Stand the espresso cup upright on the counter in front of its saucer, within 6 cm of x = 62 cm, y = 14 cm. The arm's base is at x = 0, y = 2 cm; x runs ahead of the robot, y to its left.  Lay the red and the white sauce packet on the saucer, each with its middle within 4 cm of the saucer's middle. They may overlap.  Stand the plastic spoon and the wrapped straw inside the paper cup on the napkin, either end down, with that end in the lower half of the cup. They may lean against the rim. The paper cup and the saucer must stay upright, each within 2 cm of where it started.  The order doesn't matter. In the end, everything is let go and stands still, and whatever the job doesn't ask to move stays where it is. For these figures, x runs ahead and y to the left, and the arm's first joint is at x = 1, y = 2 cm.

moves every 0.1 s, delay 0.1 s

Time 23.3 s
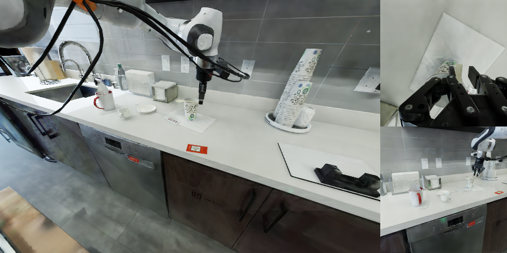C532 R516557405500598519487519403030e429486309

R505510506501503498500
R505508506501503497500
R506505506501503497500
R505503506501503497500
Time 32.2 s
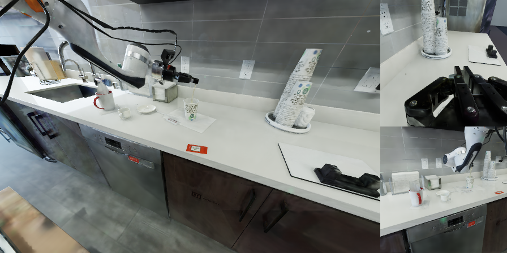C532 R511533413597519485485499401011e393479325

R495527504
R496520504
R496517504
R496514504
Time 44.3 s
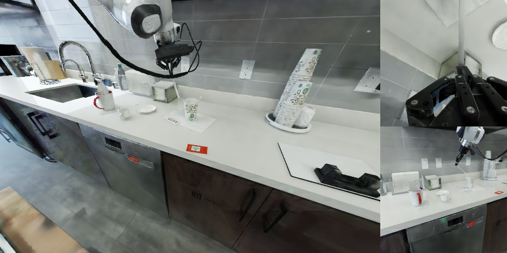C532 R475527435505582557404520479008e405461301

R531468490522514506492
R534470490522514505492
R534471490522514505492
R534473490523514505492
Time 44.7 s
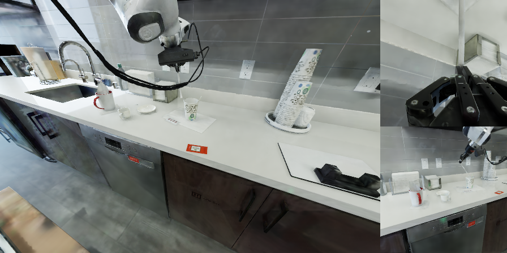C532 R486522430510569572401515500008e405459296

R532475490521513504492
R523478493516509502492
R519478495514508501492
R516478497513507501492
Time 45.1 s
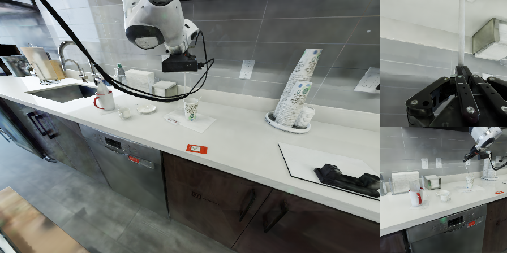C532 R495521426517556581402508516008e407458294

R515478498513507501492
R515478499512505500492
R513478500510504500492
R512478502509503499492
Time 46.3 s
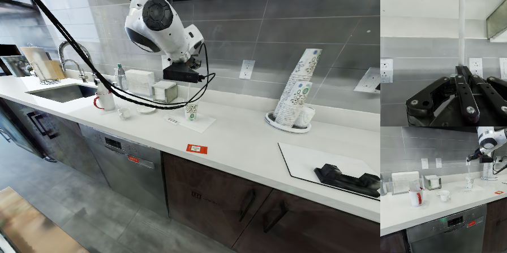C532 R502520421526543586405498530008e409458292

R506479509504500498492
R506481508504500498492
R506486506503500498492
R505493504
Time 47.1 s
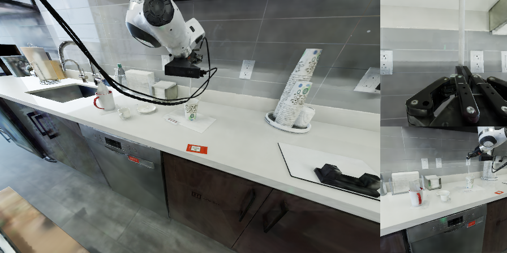C532 R503514423527539588405499530008e409458291

hold
hold
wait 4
R498511498
R497523498
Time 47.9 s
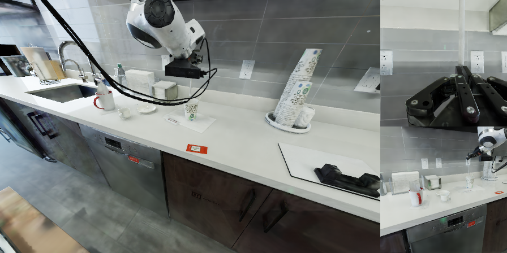C532 R504515423527539588405499530008e410459292

R496537496
R496548495
R496544494
R496541494
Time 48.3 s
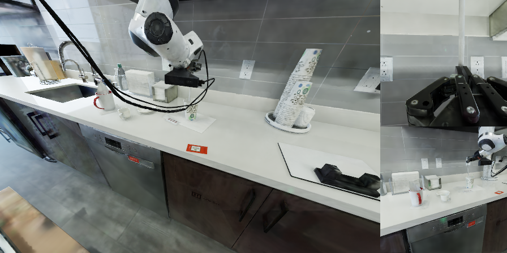C532 R503524423528539588405499530008e412460293

R496535494
R496529494
R497525494
R498518495
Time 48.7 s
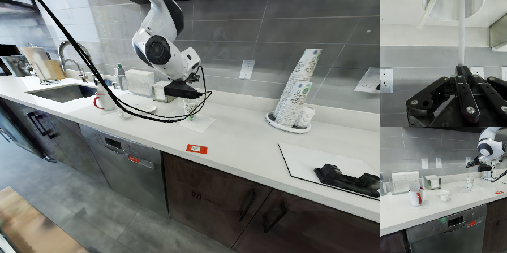C532 R502536422528540587405499531008e415463295

R498514495
R498511496
R497510496
R497509496
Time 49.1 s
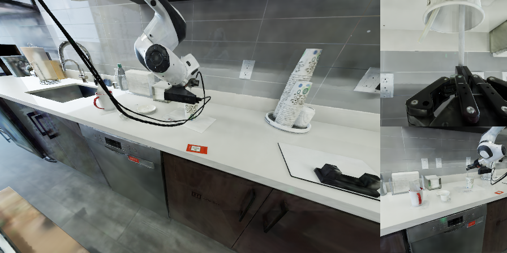C532 R502540421529541587405500532008e416464295

R497509497
R497509497502497500492
R497508497502497500492
R497505497
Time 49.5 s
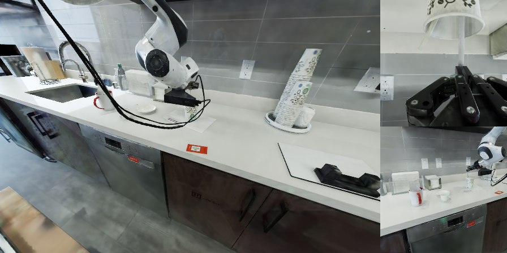C532 R502543421529541587405500531008e417464296

R497502498
R497500498
R497499498
R497499497
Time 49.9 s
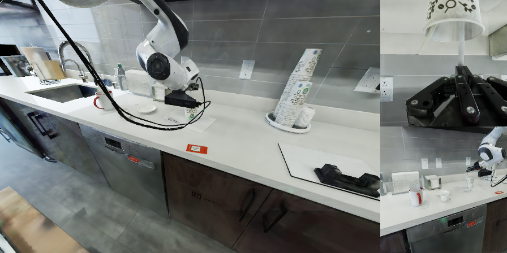C532 R502544421528540587405500530008e417465296

R497499498
R496498498
R496497499
R497497499
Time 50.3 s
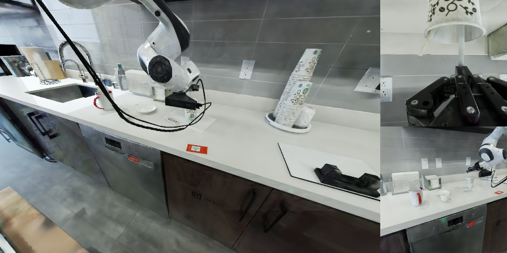C532 R502545420527539588404499529008e417465295

R498498499
hold
hold
hold
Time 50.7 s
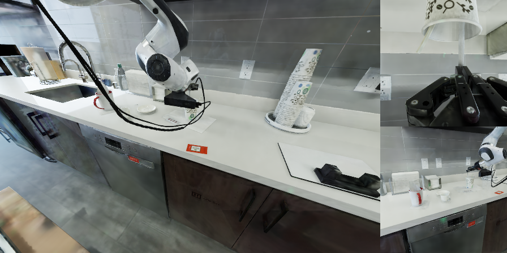C532 R501544420527539588404500529008e416464295

hold
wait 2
R500500501500501500526
R500500501500501500526
R500500500500500500525
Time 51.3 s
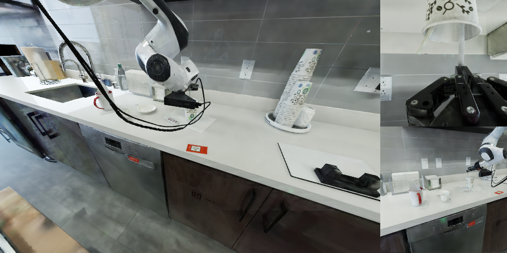C532 R501544420527539588404499529013e416464295

R501500500499500500516
R501500499499500500507
hold
R498492488
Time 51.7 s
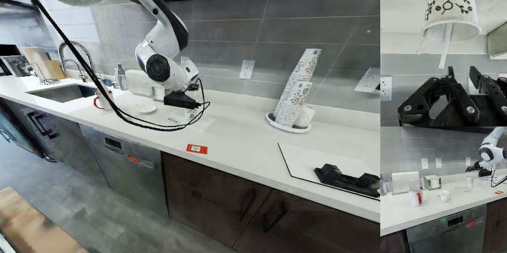C532 R501544420527539588404499530034e416464295

R494485476
R491483462497497498540
R489483453495493497540
R488486454495491498540
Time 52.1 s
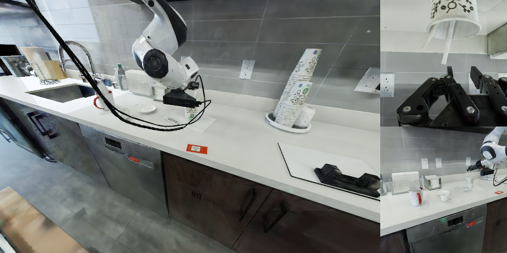C532 R501541415527540587404502529042e413461292

R490498457492487497536
R491509461488484495526
R494518465486481494516
R496521468485480494507
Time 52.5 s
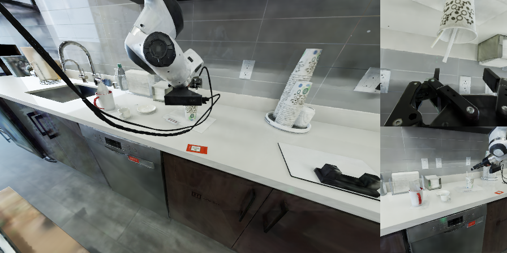C532 R500540403519547586402511516079e408456286

R499522470485480494500
R500522470485480494500
R501522471485480494500
R502522471485480493500
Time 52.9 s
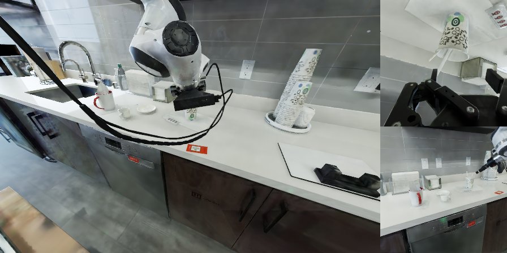C532 R500546394506559580402520493082e409456284

R504523472485480493500
R506523474485480493500
R508522476485480493500
R510522477485480493500
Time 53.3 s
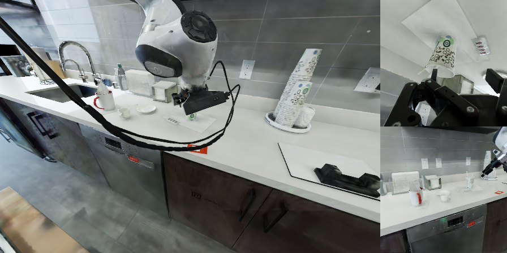C532 R500552384497572569408525469082e410456283

R511523477485479492500
R512523477486479492500
R513524477486478492500
R513524477486478492500
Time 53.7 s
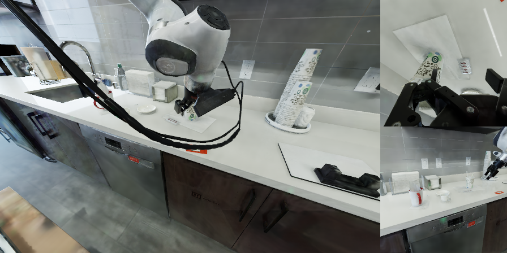C532 R501558375491583555419526448082e413457284

R513524478485478492500
R513524478485478491500
R512523479485478491500
R512523479485479491500
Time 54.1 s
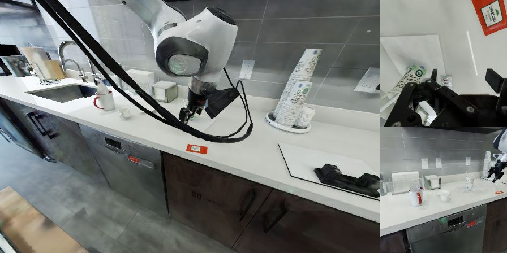C532 R503564366488591539435523428082e415459285

R512523478485479491500
R512523477485479492500
R512524476484478492500
R512524476484478492500
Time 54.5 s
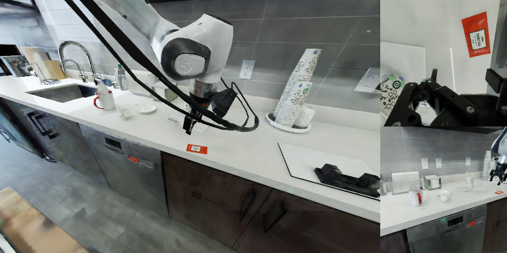C532 R505570358491597522453515413082e417460286

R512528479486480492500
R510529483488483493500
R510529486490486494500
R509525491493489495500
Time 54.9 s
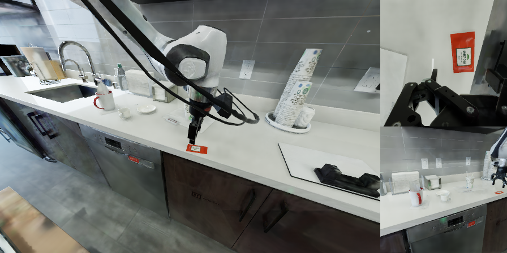C532 R507577350495600506471504404082e418462288

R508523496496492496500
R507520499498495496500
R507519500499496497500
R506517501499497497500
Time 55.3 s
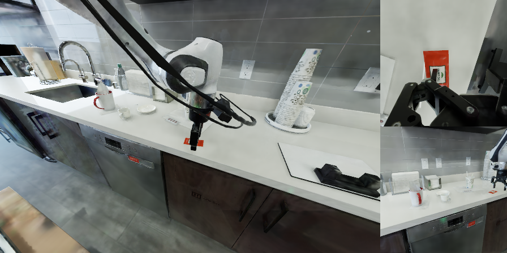C532 R507583348497600501478500403082e419463290

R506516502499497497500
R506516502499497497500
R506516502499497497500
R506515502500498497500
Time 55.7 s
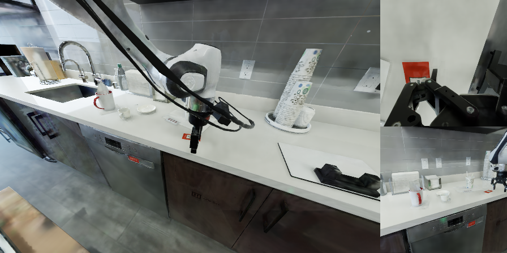C532 R508586347497600500479499402082e420464290

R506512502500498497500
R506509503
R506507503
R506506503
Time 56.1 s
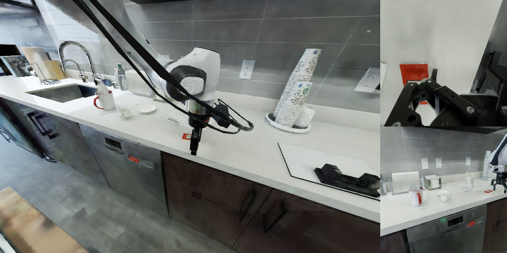C532 R508587347498600499480499402082e421465291

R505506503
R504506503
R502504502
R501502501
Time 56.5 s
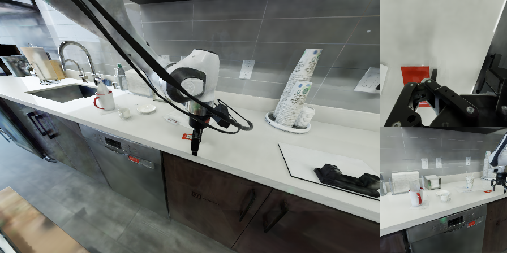C532 R509589348500600499481499402082e421465291

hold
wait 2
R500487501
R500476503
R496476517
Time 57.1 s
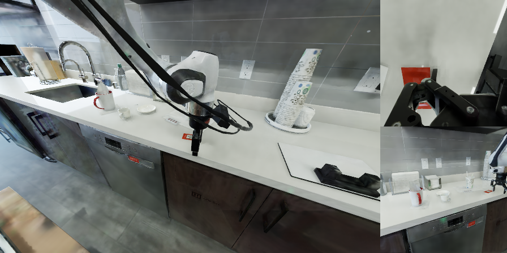C532 R509589348500600500481500402082e421466292

R491479530
R486486536
R485493538498502503500
R488499534498502503500
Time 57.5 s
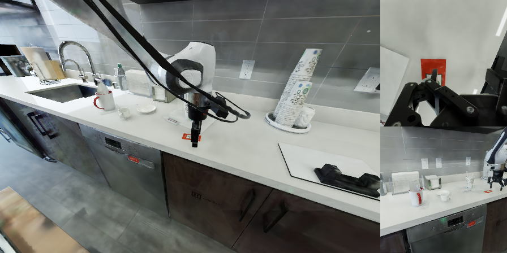C532 R508583356502600501483501401082e420465293

R492503529498503503500
R495505524498503503500
R497504519498503503500
R498506513498503503500
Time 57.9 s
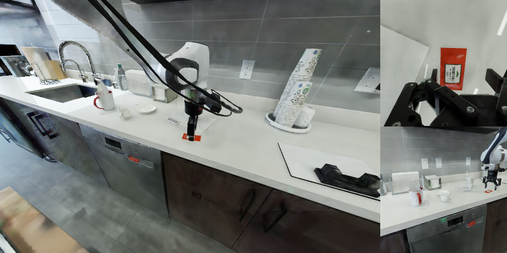C532 R505584365502600501483501401082e420467296

R499507507498502503500
R499508504498502503500
R499509502498502502500
R498509503498502502500
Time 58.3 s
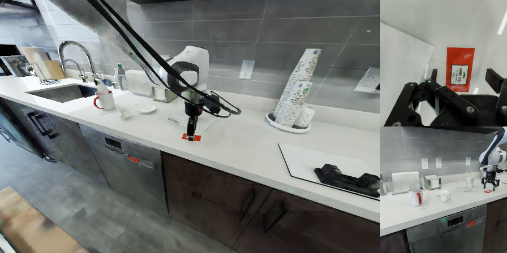C532 R505586367501600501483501401082e421469298

R498509503499503502500
R499506504499503501500
R500503505
R501501505
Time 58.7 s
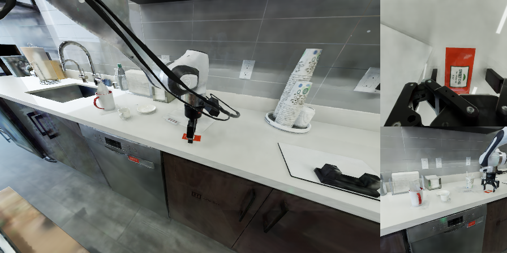C532 R505589367500600500483500401082e422470299

R501500505
R501499505
R501500505
R501500504
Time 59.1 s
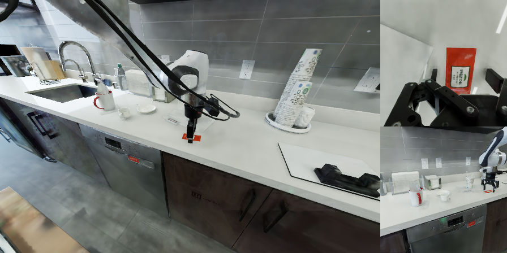C532 R505589367500600500482500402082e422470299

R500500502
hold
hold
R499499498
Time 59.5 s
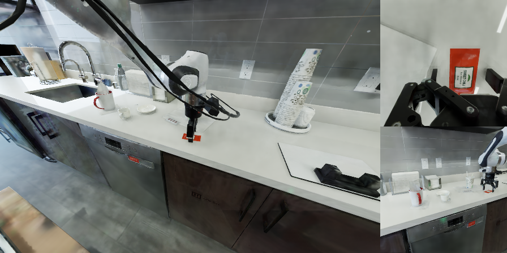C532 R505589369501600500481500402082e423471299

R498499498
R499499498
R499499498
hold
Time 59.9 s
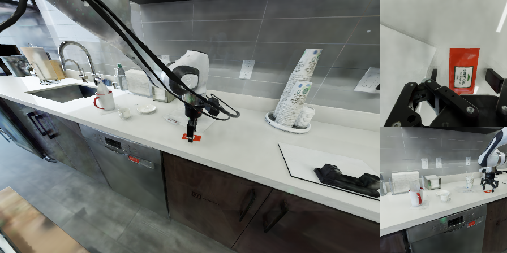C532 R505589368500600499481499402082e423471299

hold
R500500499500500501460
R500500499500500501460
R500500500500499500460
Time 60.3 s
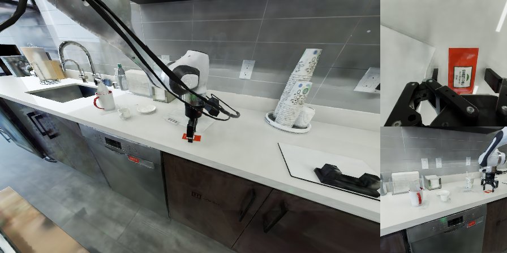C532 R505589368500600499480499402075e423471299

R500500501501499500460
R499501500500499500460
R498503497500500501460
R498504497500500501460
